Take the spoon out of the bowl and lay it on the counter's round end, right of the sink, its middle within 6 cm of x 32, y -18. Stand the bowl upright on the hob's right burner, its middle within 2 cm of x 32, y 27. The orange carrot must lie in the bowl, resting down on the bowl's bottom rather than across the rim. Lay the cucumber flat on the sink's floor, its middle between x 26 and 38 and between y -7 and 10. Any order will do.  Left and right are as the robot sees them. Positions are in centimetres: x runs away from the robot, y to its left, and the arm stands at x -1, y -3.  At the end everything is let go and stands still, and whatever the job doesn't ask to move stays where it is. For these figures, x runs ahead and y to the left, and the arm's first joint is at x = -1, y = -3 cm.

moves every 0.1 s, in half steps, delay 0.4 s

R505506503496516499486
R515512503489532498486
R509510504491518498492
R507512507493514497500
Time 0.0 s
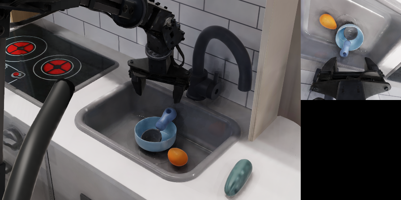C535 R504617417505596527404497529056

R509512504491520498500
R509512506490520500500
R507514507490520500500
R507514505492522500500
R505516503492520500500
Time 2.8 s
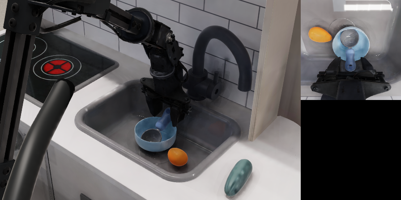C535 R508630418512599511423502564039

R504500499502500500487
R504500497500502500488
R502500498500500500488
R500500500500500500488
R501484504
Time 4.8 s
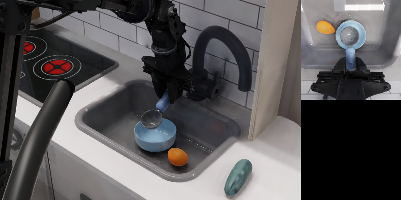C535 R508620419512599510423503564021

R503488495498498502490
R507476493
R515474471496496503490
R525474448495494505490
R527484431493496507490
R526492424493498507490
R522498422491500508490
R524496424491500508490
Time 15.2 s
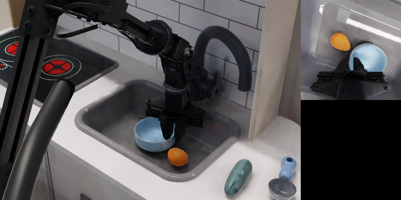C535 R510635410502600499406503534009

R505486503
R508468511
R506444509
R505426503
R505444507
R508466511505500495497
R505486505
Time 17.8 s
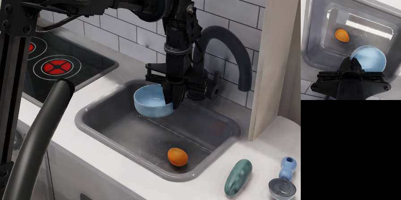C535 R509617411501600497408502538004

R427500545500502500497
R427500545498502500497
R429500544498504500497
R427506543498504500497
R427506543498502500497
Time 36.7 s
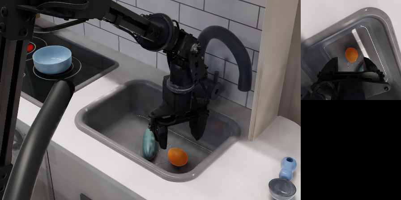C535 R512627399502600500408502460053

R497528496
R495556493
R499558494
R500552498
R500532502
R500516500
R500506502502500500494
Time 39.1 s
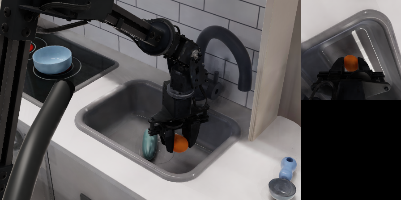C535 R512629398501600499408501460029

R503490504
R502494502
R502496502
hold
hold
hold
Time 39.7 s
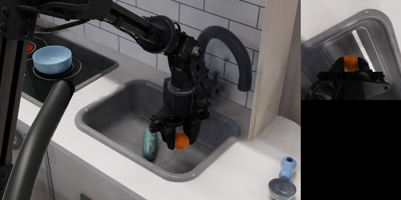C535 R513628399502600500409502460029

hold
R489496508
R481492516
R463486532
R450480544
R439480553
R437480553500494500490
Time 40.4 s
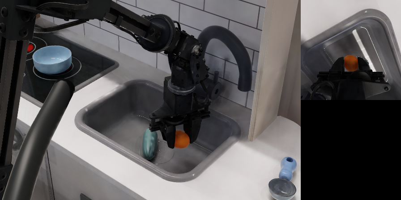C535 R513627399502600500408502461029

R437480551500494500490
R439480553502494500490
R437482551500494500490
R438482549
R436484549
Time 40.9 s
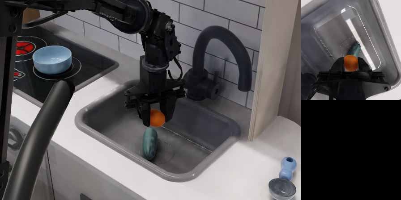C535 R502623408502600499407502463029

R436486549
R436488547
R436488547
R436488547
R434490548
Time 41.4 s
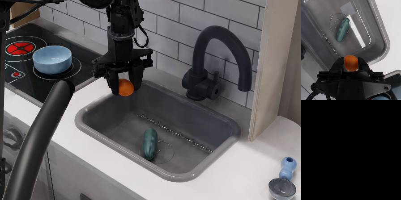C535 R489616420503600501407503463029

R436490547
R436490547
R436492547
R435492545
R435498545
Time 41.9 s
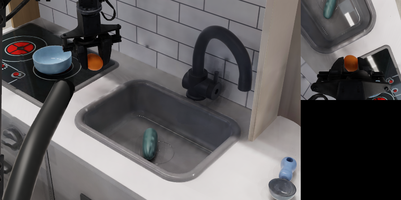C535 R476610431502600501407503463029

R433500546
R446530535
R463552521
R476552511
R487544507
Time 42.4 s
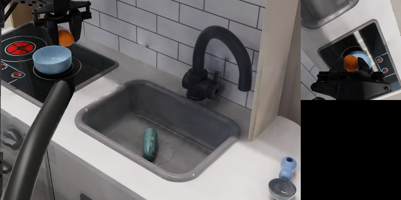C535 R463605443501600502407502462029

R493538503
R494534501
R496532499
R495534497
R495532495
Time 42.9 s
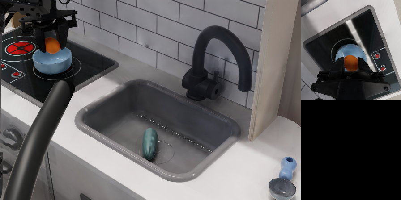C535 R457612447501600500408501461029

R497530496
R495528497
R493528495
R495524495498498498514
R495518497498498498507
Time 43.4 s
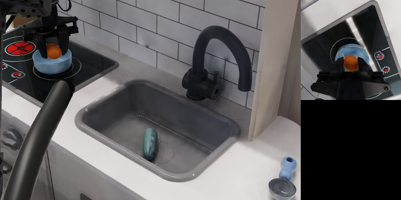C535 R457616448501600502408502461029

R493514497
R493514495
R495514495
R493514495
R498510498
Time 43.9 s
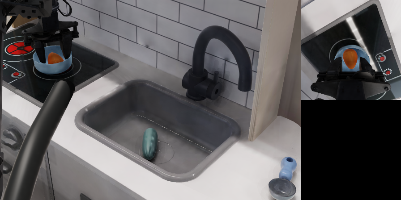C535 R457618448501600502408502461036

R498508498
R500504498
hold
hold
hold
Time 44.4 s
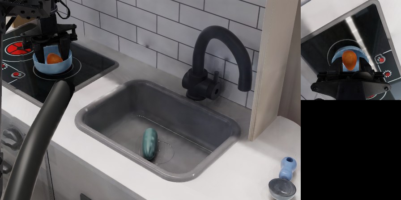C535 R456619448502600501408502461035

R501484504
R500468508
R500448510
R500432508
R500430500502500502521
R501428494504500501521
R501450496504500501512
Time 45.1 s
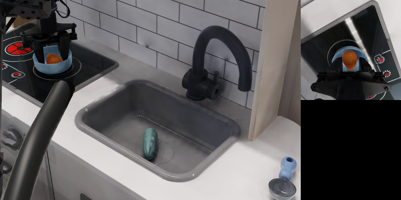C535 R456618447502600499408501461035

R500470502
R500486502
R500488500
R502488502
R502490500
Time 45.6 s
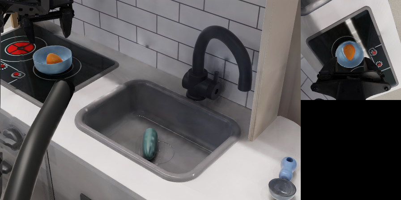C535 R456607447502600499408501460056

R502492502
R500494500
R500496500
R500494500
hold
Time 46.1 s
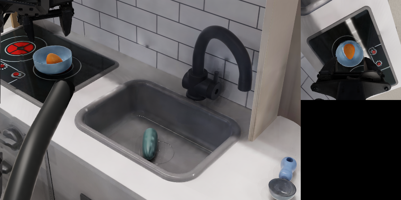C535 R456606447502600500408501460056

hold
hold
hold
hold
hold
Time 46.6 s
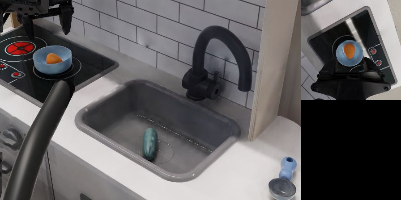C535 R456605447502600500408501460056

hold
hold
hold
hold
hold
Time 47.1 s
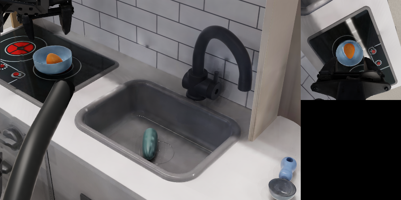C535 R456605447502600500408502460056

hold
hold
hold
hold
hold
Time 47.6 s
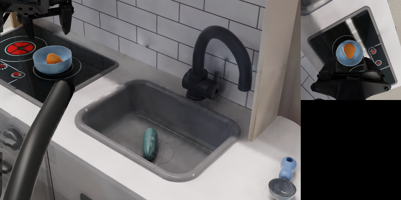C535 R456605447502600500408502460056

done
